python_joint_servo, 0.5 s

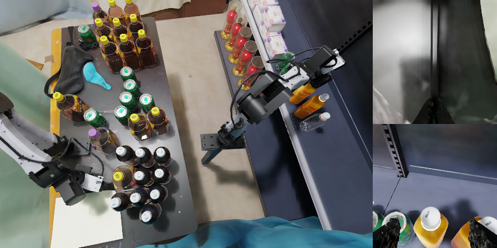R joints -56 90 64 -6 14 8, 225 -774 209, 25 -83 -50, -96 -29 1, 62. L joints -144 74 34 -46 -5 -37, -145 237 19, -1 -11 -99, -96 29 -2, 5. Camera -206 -141 896, 32 -5 -95, -6 -100 4
right.servo_j([-0.982, 1.565, 1.121, -0.098, 0.246, 0.136])
right.gripper.move(0.062)
left.servo_j([-2.507, 1.283, 0.585, -0.794, -0.087, -0.645])
left.gripper.move(0.005)

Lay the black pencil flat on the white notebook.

left.servo_j([-2.226, 1.111, 0.592, -0.823, 0.299, 0.113])
left.gripper.move(0.000)
